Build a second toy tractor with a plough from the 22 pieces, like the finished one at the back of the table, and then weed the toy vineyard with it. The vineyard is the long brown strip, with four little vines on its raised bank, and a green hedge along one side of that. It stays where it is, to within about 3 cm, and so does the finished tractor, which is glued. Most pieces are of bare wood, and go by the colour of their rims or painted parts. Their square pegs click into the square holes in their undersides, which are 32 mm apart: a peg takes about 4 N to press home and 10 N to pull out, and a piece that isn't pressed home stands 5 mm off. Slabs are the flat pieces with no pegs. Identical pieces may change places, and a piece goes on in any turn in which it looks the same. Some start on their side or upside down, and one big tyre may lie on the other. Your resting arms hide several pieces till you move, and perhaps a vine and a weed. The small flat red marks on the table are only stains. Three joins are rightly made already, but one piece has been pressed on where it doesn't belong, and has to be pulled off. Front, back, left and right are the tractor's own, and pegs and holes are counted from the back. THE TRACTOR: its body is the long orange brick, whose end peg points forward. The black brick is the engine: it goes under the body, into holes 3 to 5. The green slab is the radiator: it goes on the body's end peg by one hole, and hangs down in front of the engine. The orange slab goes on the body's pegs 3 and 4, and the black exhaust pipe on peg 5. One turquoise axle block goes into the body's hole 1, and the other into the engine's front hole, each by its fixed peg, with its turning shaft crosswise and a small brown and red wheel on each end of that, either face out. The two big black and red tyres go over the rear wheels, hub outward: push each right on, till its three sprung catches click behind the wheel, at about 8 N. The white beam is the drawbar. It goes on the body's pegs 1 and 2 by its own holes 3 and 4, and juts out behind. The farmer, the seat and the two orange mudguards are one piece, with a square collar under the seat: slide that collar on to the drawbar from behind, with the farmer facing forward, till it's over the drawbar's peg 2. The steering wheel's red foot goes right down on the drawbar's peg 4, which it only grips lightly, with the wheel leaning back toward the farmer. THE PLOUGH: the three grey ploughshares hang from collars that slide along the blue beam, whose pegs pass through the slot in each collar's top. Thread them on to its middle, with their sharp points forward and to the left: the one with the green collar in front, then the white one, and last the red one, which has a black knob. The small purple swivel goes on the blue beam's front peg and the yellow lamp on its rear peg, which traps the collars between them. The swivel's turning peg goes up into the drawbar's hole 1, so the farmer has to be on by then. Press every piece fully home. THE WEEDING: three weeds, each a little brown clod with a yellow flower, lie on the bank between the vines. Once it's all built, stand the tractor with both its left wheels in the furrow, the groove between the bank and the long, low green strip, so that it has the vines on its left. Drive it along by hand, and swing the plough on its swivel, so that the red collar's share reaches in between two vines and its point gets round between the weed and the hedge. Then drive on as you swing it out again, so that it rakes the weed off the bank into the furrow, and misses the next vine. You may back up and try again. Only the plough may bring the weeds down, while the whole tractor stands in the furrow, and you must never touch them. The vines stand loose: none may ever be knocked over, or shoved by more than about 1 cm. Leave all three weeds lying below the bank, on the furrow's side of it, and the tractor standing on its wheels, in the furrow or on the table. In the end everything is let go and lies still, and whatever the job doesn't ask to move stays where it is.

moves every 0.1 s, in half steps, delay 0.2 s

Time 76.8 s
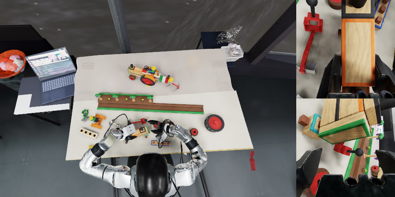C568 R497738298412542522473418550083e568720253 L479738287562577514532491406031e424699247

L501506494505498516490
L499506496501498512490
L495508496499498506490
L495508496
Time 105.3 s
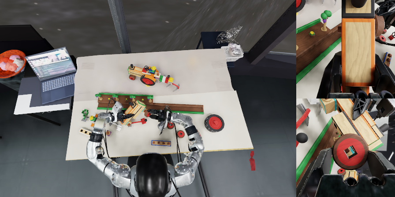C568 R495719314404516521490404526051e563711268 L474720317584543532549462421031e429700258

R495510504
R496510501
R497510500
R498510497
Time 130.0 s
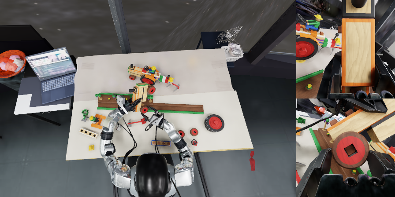C568 R489717321420503560554460574051e553728256 L485703336576498565556452433031e440713263

R499496498 L495504504
R499496498 L495504504
R499496498 L495504504
L497502502
L497502502
hold
L496502501
L496502501
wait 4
R500500500501500502519 L500502500
R501502502501500502519 L503500498500502497490
R502508503497502500512 L506498495
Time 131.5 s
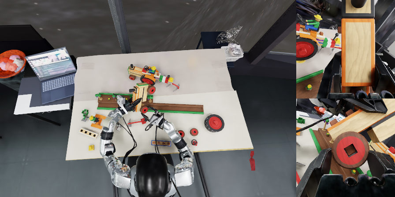C568 R489716321420502560554460574054e553728256 L485703337575498566557452433031e440713263

R507522510494506495500 L516486491505508494490
R523522498494506495500 L514486492504506495490
R537522486494504495500 L513486493504506495490
R559518482493506493500 L513486491505506494490
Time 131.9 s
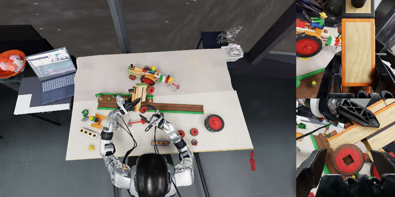C568 R488714320419498559554459573068e553729255 L484705337574501567559452436031e440713263

R571516488491508494500 L513484491505508494490
R580522498489510491479 L511484492504506495490
R582526504485512489479 L508488497
R580528508485514486489 L506490498
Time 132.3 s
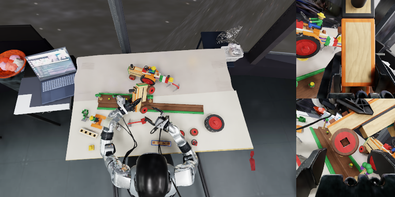C568 R498717317421503561555459573064e559728250 L485705337575499566558452434031e440714263

R582530507482514486500 L504492499
R585534505481516484500 L504496499
R590534504479516485500 L503494500502500499490
R562526504486512491500
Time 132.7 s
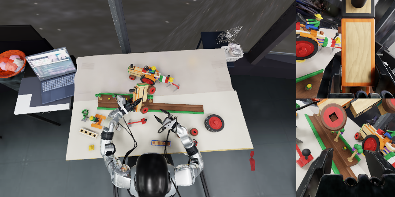C568 R511720317426513566557460572048e565726245 L486704336576498565556451433031e440714263

R563524501483512490500
R576532499479516485500 L500496500
R593538499475520483500 L500494500
R563526499483514490500 L500496500
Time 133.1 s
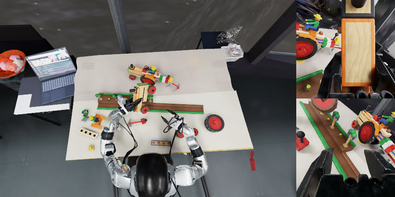C568 R522723317431523568558462572048e570723242 L486703336576498565556451433031e440714263

R565524497481516491500 L501498502500498497490
R581530496476518488500 L503498500
R591532493474520484500
R596528492473524487500 L499500498
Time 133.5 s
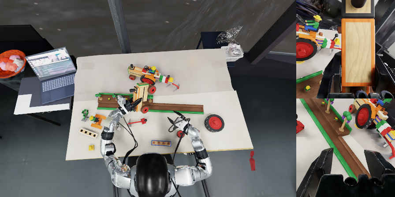C568 R532727316437534570560465571048e574719239 L487702337575497566556451433031e440714263

R599528490473526490500 L500502500
R592524490476526490500 L500502500
R593520489474528492500 L500504500
R598520488473530493500 L502502499
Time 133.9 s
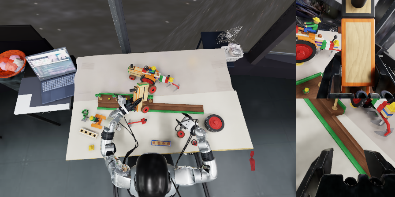C568 R546730315447547570565470569048e578715236 L487702336575496566556451433031e441714263

R591518489476528495500 L502502499500500500490
R591516486478532496500 L502500499
R597512484476534498500 L502500499500500497490
R585510485479532498500
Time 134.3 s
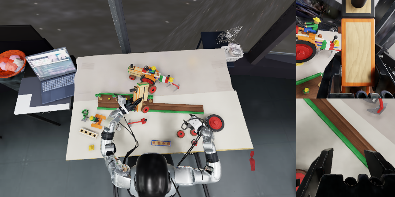C568 R558733313458557570573475564048e580711234 L487701336575495566556451433031e441714263

R587508484480534500500
R595508481480538502500 L500502500
R581506483483532500500
R583506482485536503500
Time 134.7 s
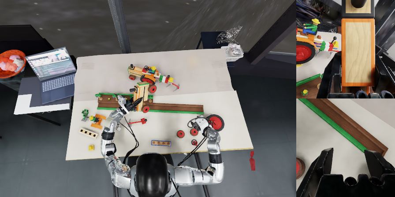C568 R570734311468565570582482554048e581708233 L487701336575494566555451433031e441714263

R590506477484540505500 L502500499
R575504480485534503500
R576504479486534505500 L502498499500498500490
R584506476489540508500
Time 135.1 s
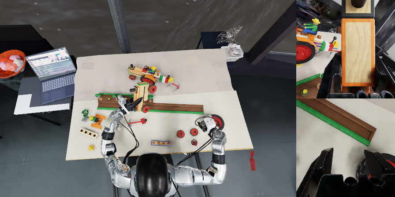C568 R582734309479569569591487540048e582706233 L487701336575494566555451433031e441714263

R569502479492532506500
R565504480492532506500 L503498500
R564506479492532506500 L503498500500500497490
R567508476492534506500
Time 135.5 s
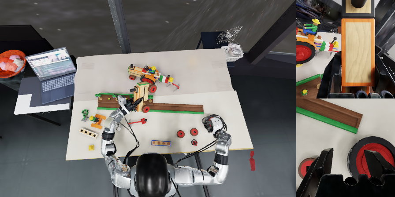C568 R591735307487571569596493526048e582705233 L487700336574494567556451433031e441714263

R549504482494524505500
R543504484495522504500
R540506483495520504500 L500498500
R540506483495520504500
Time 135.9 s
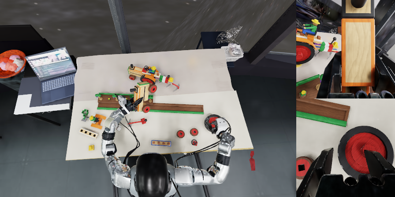C568 R598736305493573568599497513048e582705233 L488700336574493567556451433031e441715263

R537506483495518504500
R534506483495518504500
R534506483497518502500 L500498500
R534506483497518502500
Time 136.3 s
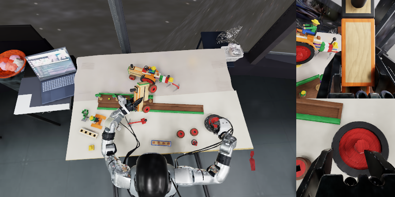C568 R602737304496573568600500506048e582706234 L488700336574493567555450433031e441715263

R531504485496516501500
R527504486496512501500
R521502488496508501500
R519502489494508499500
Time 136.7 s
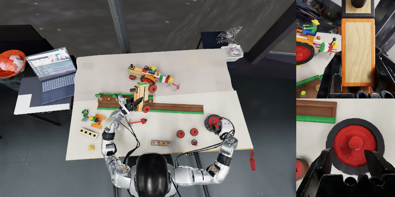C568 R604738303498573568600502501048e582706234 L488700336574493567555450433031e441715263

R516500488496506498500
R518500487496506498500
R515502489496506498500
R510502493
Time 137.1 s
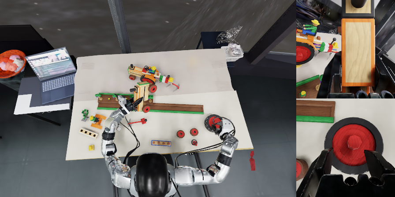C568 R605738302499573568600502499048e582706234 L488700336574493567555450433031e441715263

R505500496
hold
hold
hold
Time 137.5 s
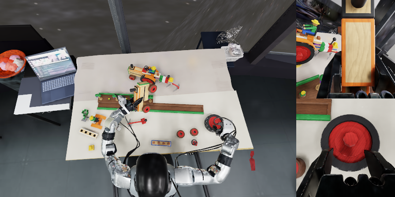C568 R606738301501574567600502497048e582705234 L488700336574493567555450433031e441715263

hold
R501510509
R500518517
R499522523
R497524517
R497518510
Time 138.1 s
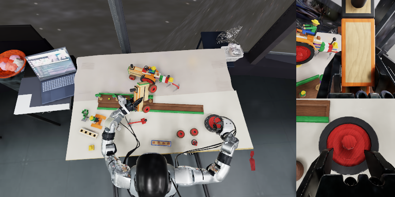C568 R607739303501574567600501497048e582706235 L488700336574493567555450433031e441715263

R496516508
R495516511
R495516514500496500500
R497516512
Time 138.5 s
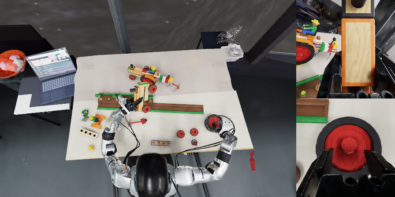C568 R607742305502574567600501496048e582707237 L488700336574493567555450433031e441715263

R495514511
R496510508500498500463
R494508505500498500463
R494506505500498500478
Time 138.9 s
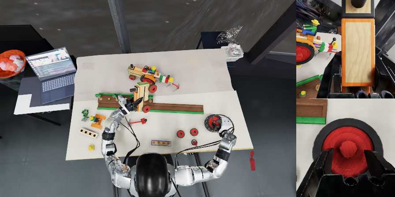C568 R608743307502574567600500497041e581707239 L488700336574493567555450433031e441715263

R495504504500498500487
R494504502500498503487
R494506502500498503487
R494504502
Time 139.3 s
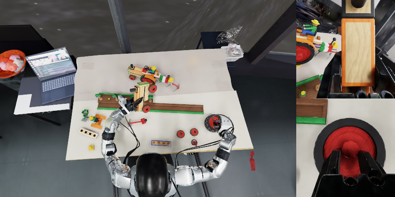C568 R607744307502574567600500497025e581707239 L488700336574493567555450433031e441715263

R496504501
R494504499
R497504500
R497504500
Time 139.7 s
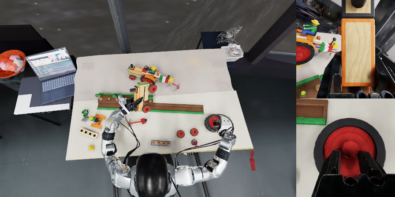C568 R607744307501574567600500498025e581707239 L488700336574493567555450433031e441715263

R497504500
R496504498
R496504498
R496484498
R496464498
R482442503501494502490 L497506507497496502490
R469420512509486499490 L494512512492492503490
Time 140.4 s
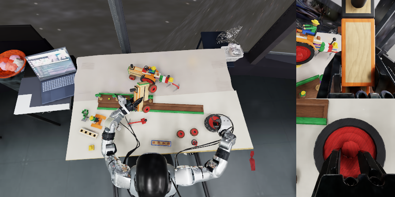C568 R607743307501575566600501498025e581707239 L488700336574493567555450433031e441715263

R472438513509488499490 L495512511492494503490
R463452524513480493490 L495514511494494502490
R453456537515470487490 L492516513494494502490
R462462533513474488490 L495514511494496502490
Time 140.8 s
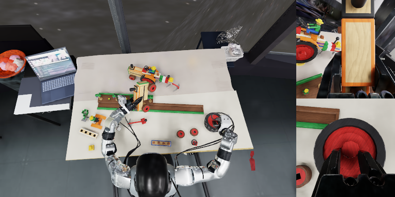C568 R602735308496574567600502504025e583704239 L487701338572496569558450436031e441714264

R457464536517472485490 L493516510
R452464542519470481490 L493516510497498502490
R436460551524464478490 L491518511
R432464549525464480490 L490514510
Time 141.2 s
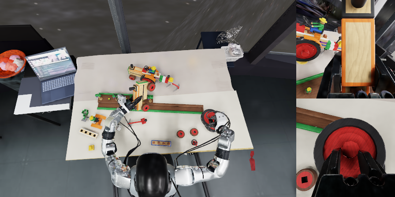C568 R594731313489570571598495520025e582704240 L486702339571498571560448439031e442714264

R455474533519476486490 L493510507
R454474531521476488490 L495508506500498503490
R443472534522474486490 L493508507
R448472530521476488490 L495508506
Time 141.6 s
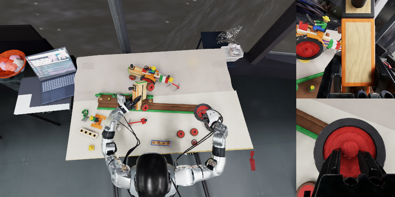C568 R583728320481564575592485537025e582705242 L485704340571499571560448439031e442714264

R446472527522476489490 L494508505
R437474526526476491490 L494508505
R440472523524478492490 L494506505
R436470521525478494490 L494508505
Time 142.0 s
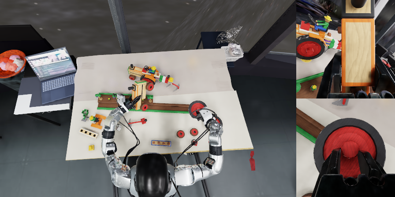C568 R573726324473557577585476547025e580708244 L484705341570499571561448440031e442714264

R430470519528476497490 L495506504
R432472515526476498490 L495504504
R431470511527478500490 L495504504501500502490
R426468507530478503490 L495504504
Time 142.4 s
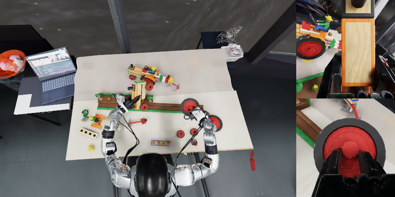C568 R561724327462548579577470556025e578711245 L483705341570499571561448440031e442713264

R426468504529478506490 L497504502503500500490
R427468498529480509490 L497504502
R424468494528482512490 L498502501504502502490
R427470491525482511490 L497504500
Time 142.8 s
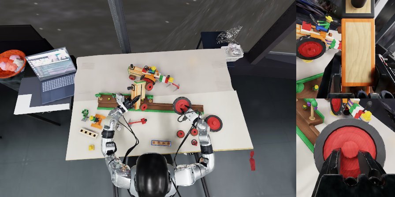C568 R548722328451536579571465561025e575716245 L483705342571498571560449439031e441713265

R428470486523484515490 L499500498
R427470481524484520490 L500494497504502499490
R433470479521484519490 L503492498
R434468474521486522490 L505488496506502498490
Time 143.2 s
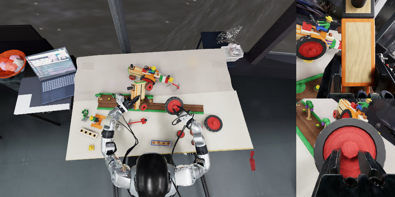C568 R535719326440521577569464563025e571721245 L483706342571498570560450438031e441713265

R430468469520486528490 L506488495
R437472471518488524490 L507488493
R439470467516490525490 L509486491505502496490
R437472461514490529490 L510484490504504495490
